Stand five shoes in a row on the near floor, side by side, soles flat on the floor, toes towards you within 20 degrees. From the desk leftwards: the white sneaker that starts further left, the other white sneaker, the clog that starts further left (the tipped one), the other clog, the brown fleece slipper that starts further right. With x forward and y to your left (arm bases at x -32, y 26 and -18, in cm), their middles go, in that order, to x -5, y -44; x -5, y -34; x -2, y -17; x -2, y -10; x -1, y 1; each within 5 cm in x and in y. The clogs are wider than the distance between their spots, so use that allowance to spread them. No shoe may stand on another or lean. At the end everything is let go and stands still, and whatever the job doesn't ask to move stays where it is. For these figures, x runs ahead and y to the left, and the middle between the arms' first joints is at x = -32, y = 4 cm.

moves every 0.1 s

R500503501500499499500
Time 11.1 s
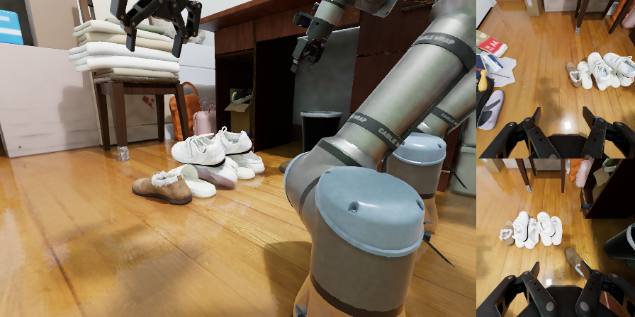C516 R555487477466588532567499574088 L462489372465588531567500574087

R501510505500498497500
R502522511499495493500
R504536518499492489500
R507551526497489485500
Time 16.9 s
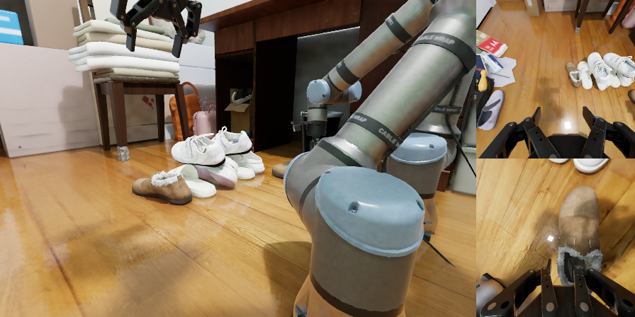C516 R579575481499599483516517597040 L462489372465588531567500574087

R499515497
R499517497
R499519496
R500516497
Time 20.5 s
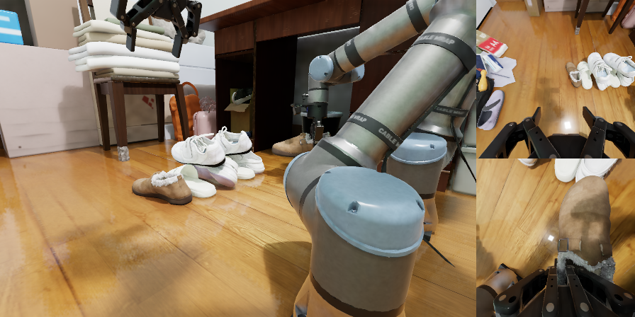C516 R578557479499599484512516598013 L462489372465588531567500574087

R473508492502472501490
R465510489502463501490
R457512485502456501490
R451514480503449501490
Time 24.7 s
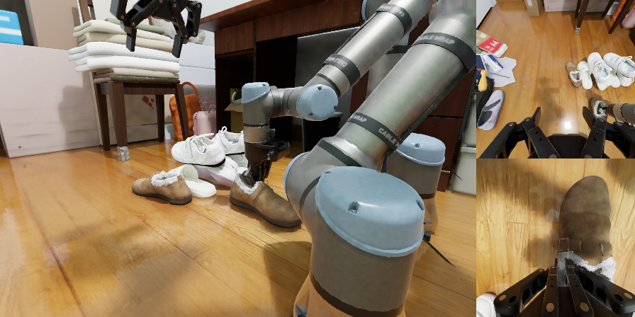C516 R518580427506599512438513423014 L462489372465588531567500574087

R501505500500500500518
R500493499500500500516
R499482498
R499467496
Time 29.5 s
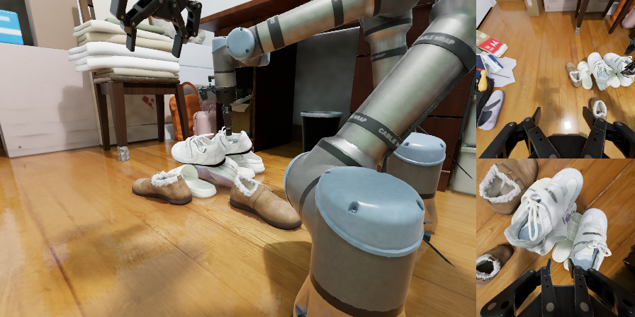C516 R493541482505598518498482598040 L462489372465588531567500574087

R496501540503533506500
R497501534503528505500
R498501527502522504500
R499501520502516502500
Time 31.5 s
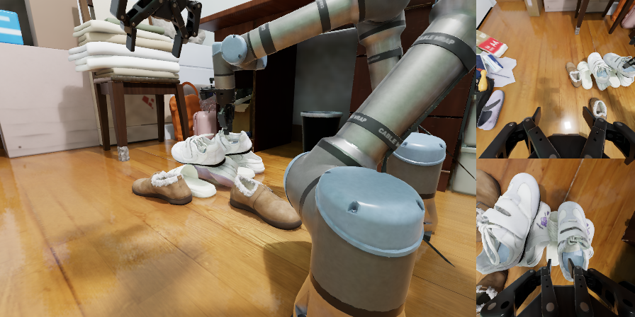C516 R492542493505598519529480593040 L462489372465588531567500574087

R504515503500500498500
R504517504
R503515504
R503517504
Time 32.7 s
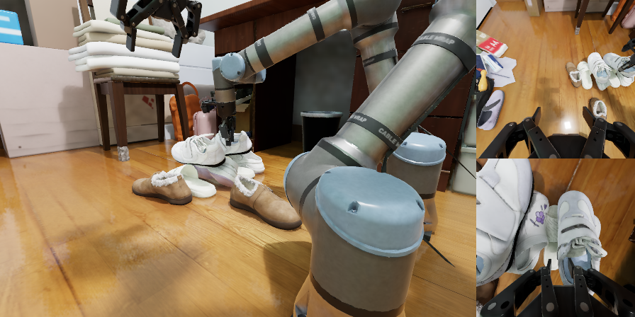C516 R494554495508598519529479593040 L462489372465588531567500574087

R501518504
R501519504
R501516503
R501513503500500501460
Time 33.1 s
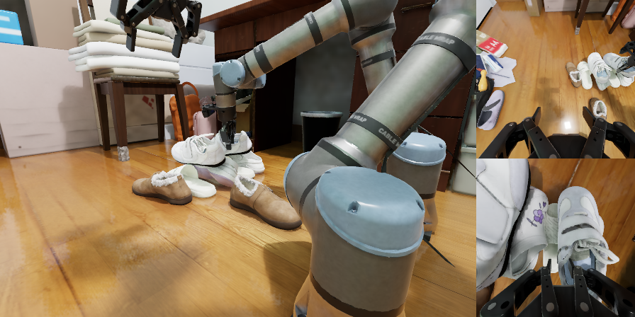C516 R494558496508598519529479593040 L462489372465588531567500574087

R501510502500500501460
R501506501500500500460
R500504501
R500502500500500500470
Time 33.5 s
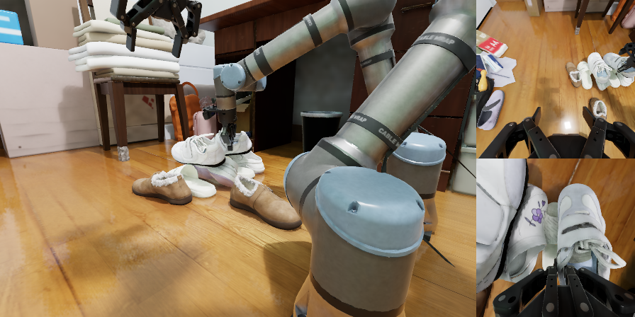C516 R494560497508598519529479593014 L462489372465588531567500574087

R500501500500500500485
R500496500500500500486
R500490500500500500486
R500471500
R500452500
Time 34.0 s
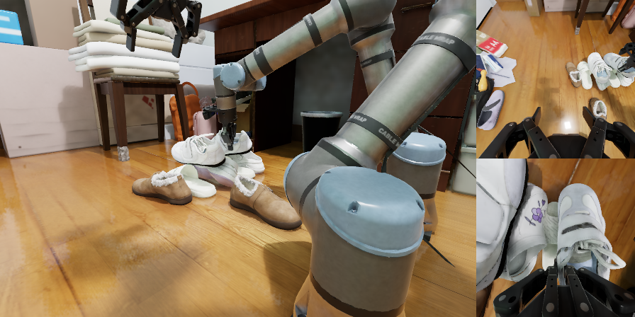C516 R495559497509598519529479594014 L462489372465588531567500574087

R499435500
R499426500
R499421500
R499418500
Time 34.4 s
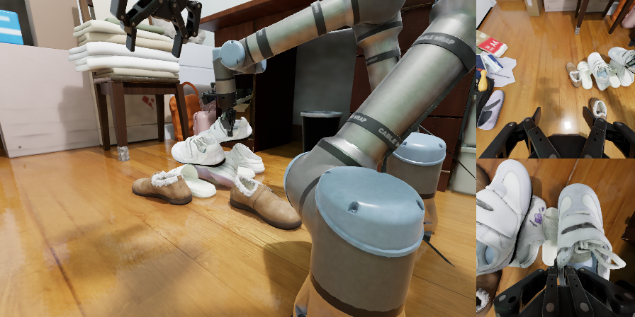C516 R494543497509598519529479594014 L462489372465588531567500574087

R500417500
R500416500
R500432500
R500447500
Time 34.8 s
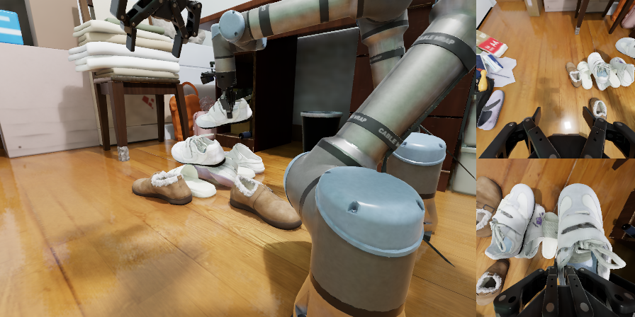C516 R494525497509598519529479594014 L462489372465588531567500574087

R501466500
R501479500
R501487500
R500492500
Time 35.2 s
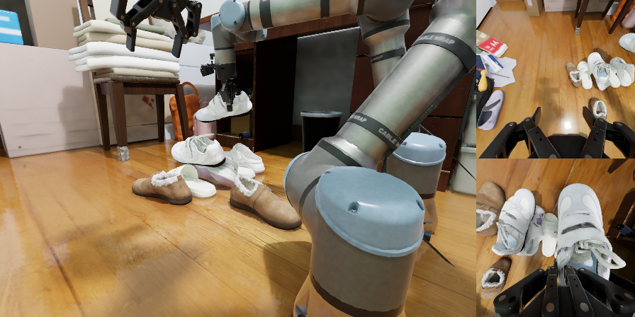C516 R494519497509598519529479594014 L462489372465588531567500574087

R500494500
R500496500
R500497500
hold
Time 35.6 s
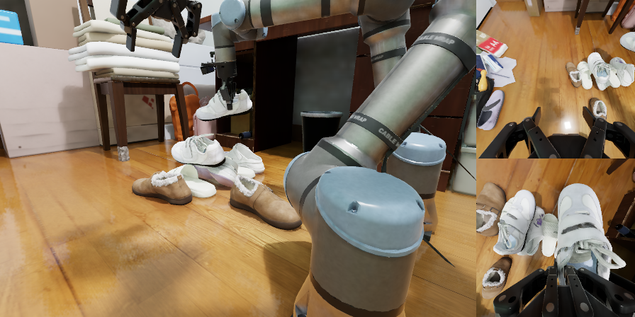C516 R494518497508598519529479593014 L462489372465588531567500574087

hold
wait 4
R502502500500498500490
R504504501500496499490
R507506502499493498490
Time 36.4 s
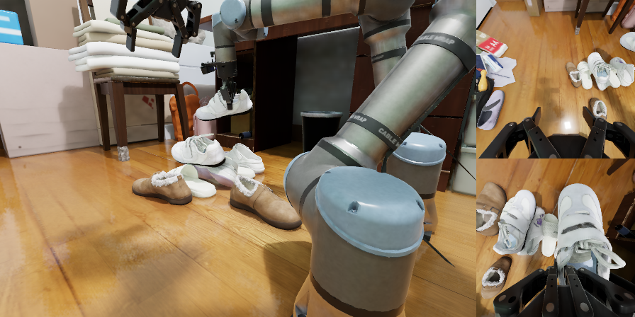C516 R495518497508598520527479594014 L462489372465588531567500574087

R510507503499491497490
R513509504499488497490
R516511504499485496490
R519513505498482495490
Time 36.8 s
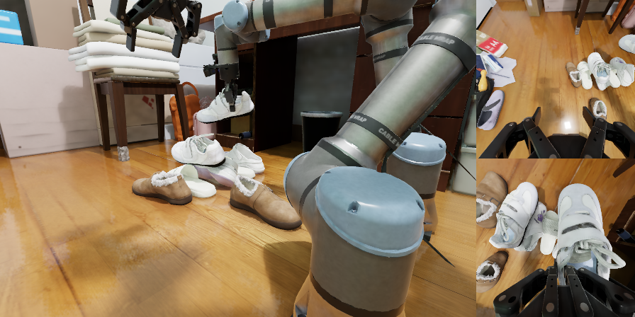C516 R497520498508598519518479596014 L462489372465588531567500574087

R522514506498480494490
R525516506497477494490
R528518507497475493490
R530519507497473493490
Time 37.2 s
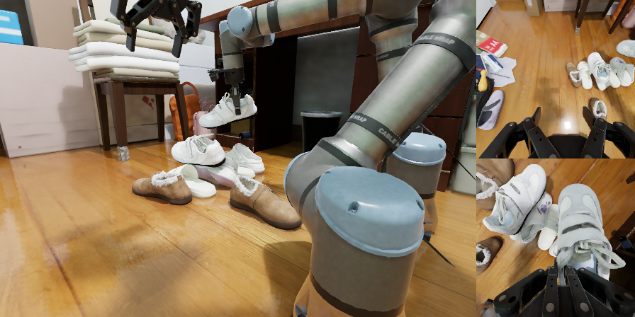C516 R503524499510598519499481598014 L462489372465588531567500574087

R533521507496471492490
R535522506496469492490
R537523506495467491490
R540525505495466491490
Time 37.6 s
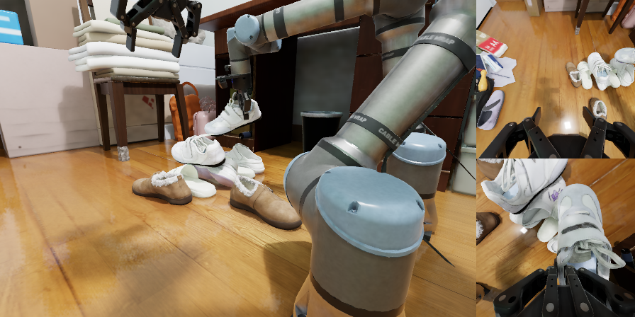C516 R511529501512598518473485595014 L462489372465588531567500574087

R542526505494464491490
R544527504494463491490
R545528504494462490490
R546528503493461490490
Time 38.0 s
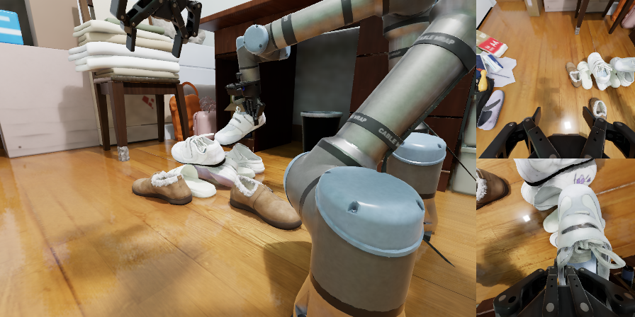C516 R521535502514597517445493583014 L462489372465588531567500574087

R548529502493461490490
R549529500492460490490
R550529499492460490490
R551530498491459490490
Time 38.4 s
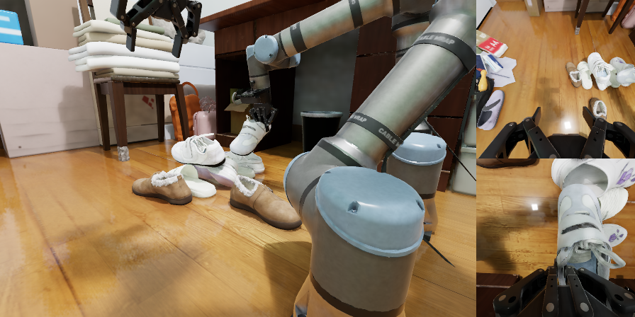C516 R533542502516597516420503560014 L462489372465588531567500574087

R551530497491459490490
R551530496491459490490
R551530495491459491490
R551529494490460491490
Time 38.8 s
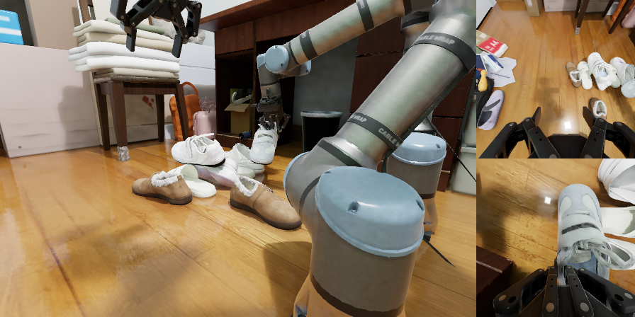C516 R545549501519597515405514529014 L462489372465588531567500574087

R551529492490460491490
R550528491490461492490
R550528490490462492490
R548527490490463492490
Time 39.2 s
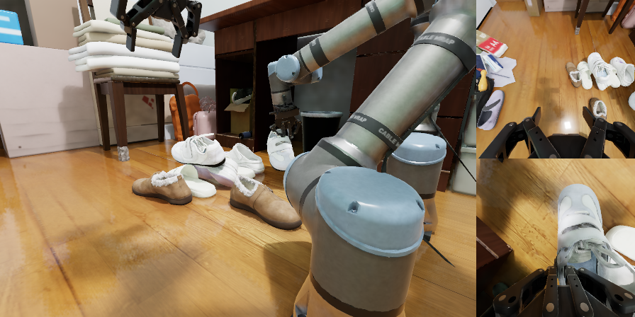C516 R557556499521597514402522496014 L462489372465588531567500574087

R547526489490464492490
R545525489490465493490
R544524488490467493490
R542523488491468494490
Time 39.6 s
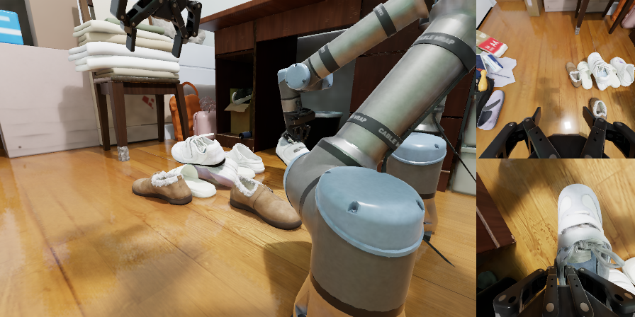C516 R568562497523597512410526466014 L462489372465588531567500574087

R540522488491470494490
R537521488492472495490
R534519488492474495490
R531517489492476496490
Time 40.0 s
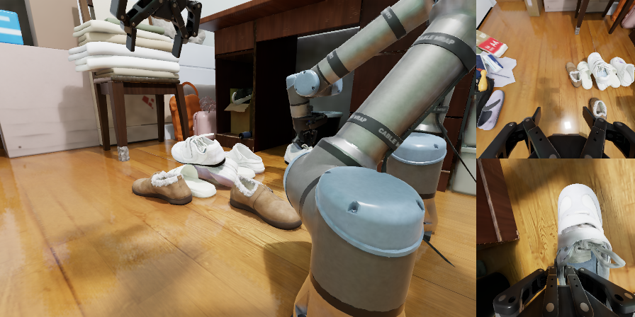C516 R577567494525596511422527444014 L462489372465588531567500574087

R528515489493478496490
R525514490494481497490
R522512491495484497490
R518510493496486497490
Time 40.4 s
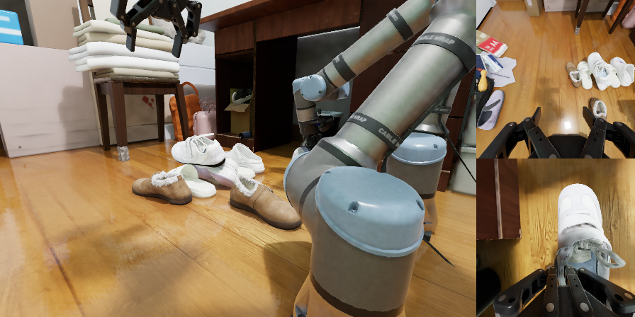C516 R583570492526596510433525430014 L462489372465588531567500574087

R514508494496489498490
R510506496497492498490
R507504497498495499490
R504502498
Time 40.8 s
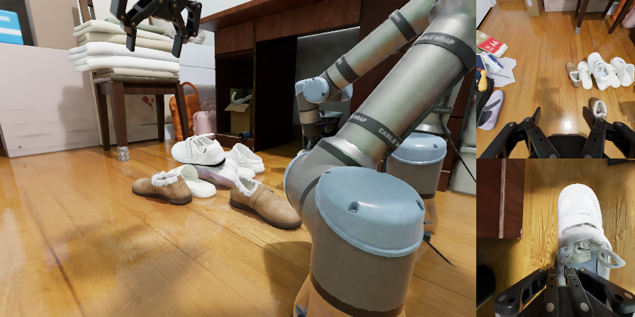C516 R586572491526596510439524425014 L462489372465588531567500574087

R503501499
hold
hold
hold
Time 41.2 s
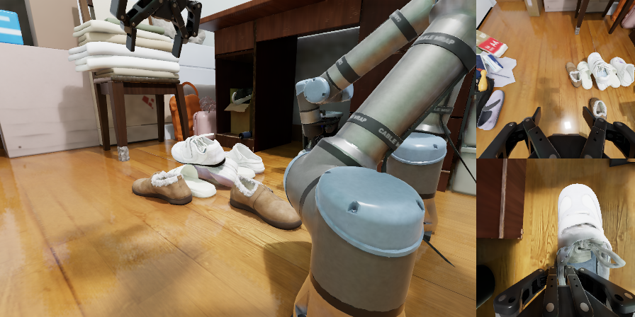C516 R586572491526596510440524424014 L462489372465588531567500574087

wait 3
R499506500
R498512499
R498514499499500500490
R499518499
R499520499
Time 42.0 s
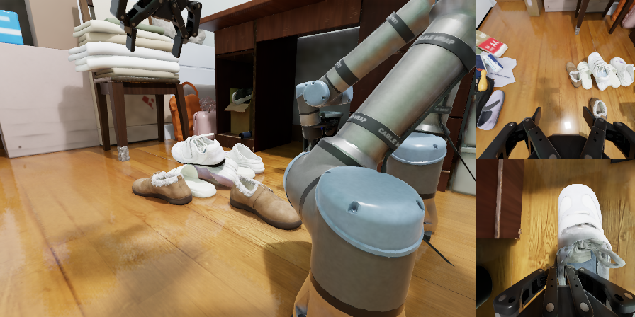C516 R586575491526596509439524424014 L462489372465588531567500574087

R499518499
R500515500499500500518
R500511500499500500518
R500508500499500500518
